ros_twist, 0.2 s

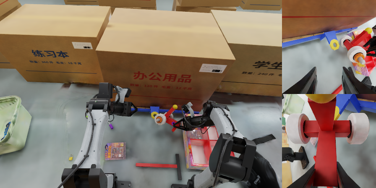R 291 -126 166, 8 82 -56, 53 -51 -68, 28. L 325 114 250, 42 -60 -68, -35 -80 49, 42. Camera -57 55 863, 62 2 -79, 5 -100 1

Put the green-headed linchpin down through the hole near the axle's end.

right_twist: {linear: {x: 0.001, y: -0.001, z: 0.002}, angular: {x: 0.00, y: 0.00, z: 0.00}}
right_gripper: {position: 0.000}
left_twist: {linear: {x: 0.047, y: 0.092, z: -0.032}, angular: {x: -0.07, y: 0.42, z: 0.55}}
left_gripper: {position: 0.042}
